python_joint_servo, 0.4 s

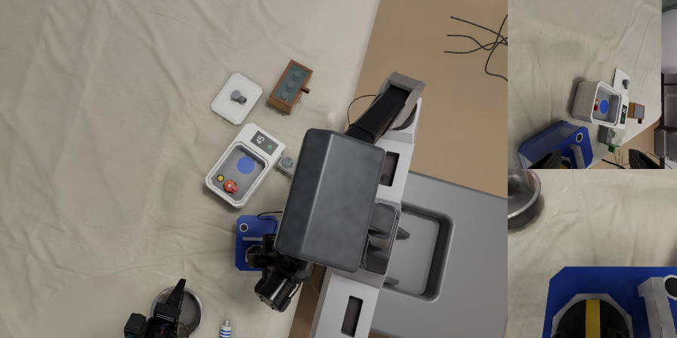R joints 73 141 -105 31 -39 50, 209 120 117, 42 11 -90, 26 -96 0, 24. L joints 4 104 -90 61 -51 4, 346 219 274, 1 -76 -64, -1 -64 76, 46. Camera 235 71 1062, 5 -17 -98, -96 -28 0
right.servo_j([1.281, 2.468, -1.831, 0.533, -0.684, 0.865])
right.gripper.move(0.024)
left.servo_j([0.063, 1.807, -1.578, 1.058, -0.888, 0.076])
left.gripper.move(0.046)

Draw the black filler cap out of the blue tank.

right.servo_j([1.277, 2.464, -1.811, 0.512, -0.677, 0.859])
right.gripper.move(0.000)
